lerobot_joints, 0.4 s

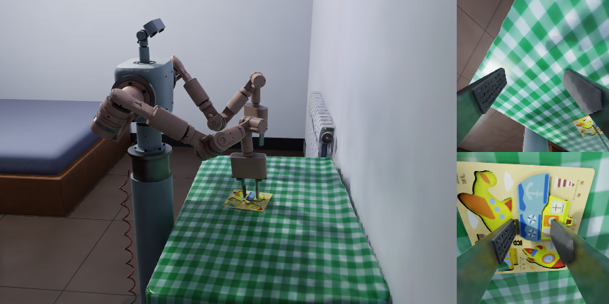R joints -36 108 37 -52 31 94 -25, 430 7 24, 9 4 -99, 98 -20 8, 49. L joints -128 -106 85 -104 26 139 -29, 426 427 126, 2 2 -100, 68 -73 0, 82. Camera 518 -1776 869, -10 93 -34, 99 10 0
{"right_j1.pos": -35.5, "right_j2.pos": 108.0, "right_j3.pos": 36.9, "right_j4.pos": -52.0, "right_j5.pos": 30.7, "right_j6.pos": 93.8, "right_j7.pos": -25.5, "right_grip.pos": 60, "left_j1.pos": -128.2, "left_j2.pos": -106.0, "left_j3.pos": 85.3, "left_j4.pos": -104.3, "left_j5.pos": 26.1, "left_j6.pos": 138.6, "left_j7.pos": -29.0, "left_grip.pos": 100}

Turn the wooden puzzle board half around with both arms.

{"right_j1.pos": -33.5, "right_j2.pos": 107.9, "right_j3.pos": 37.7, "right_j4.pos": -54.2, "right_j5.pos": 31.4, "right_j6.pos": 97.7, "right_j7.pos": -24.8, "right_grip.pos": 100, "left_j1.pos": -128.2, "left_j2.pos": -106.0, "left_j3.pos": 85.3, "left_j4.pos": -104.3, "left_j5.pos": 26.1, "left_j6.pos": 138.6, "left_j7.pos": -29.0, "left_grip.pos": 100}
